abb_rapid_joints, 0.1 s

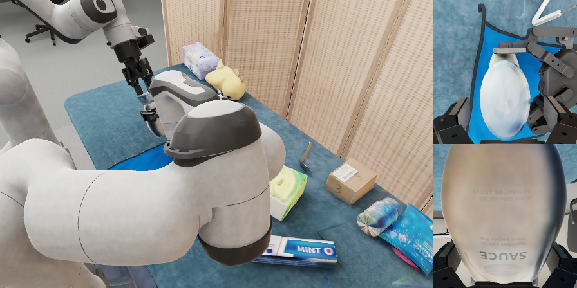R joints -43 75 71 -135 -5 162 44, 366 194 139, -31 87 -39, -95 -31 7, 77. L joints 5 -24 6 -163 -42 132 -23, 354 221 196, 12 -51 -85, 29 -80 53, 70. Camera 140 -627 698, 37 66 -65, 87 -49 0
T_ROB_R: MoveAbsJ [-42.8,75.5,71.5,-135.2,-5.2,162.1,44.5], vmax, fine, tool0;
T_ROB_R: g_MoveTo 77.2;
T_ROB_L: MoveAbsJ [5.0,-24.0,6.3,-163.0,-41.6,132.3,-23.0], vmax, fine, tool0;
T_ROB_L: g_MoveTo 69.6;

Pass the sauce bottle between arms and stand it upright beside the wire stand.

T_ROB_R: MoveAbsJ [-42.7,75.5,71.5,-135.2,-5.2,162.1,44.5], vmax, fine, tool0;
T_ROB_R: g_MoveTo 38.2;
T_ROB_L: MoveAbsJ [2.5,-20.5,5.3,-163.0,-44.9,136.0,-21.9], vmax, fine, tool0;
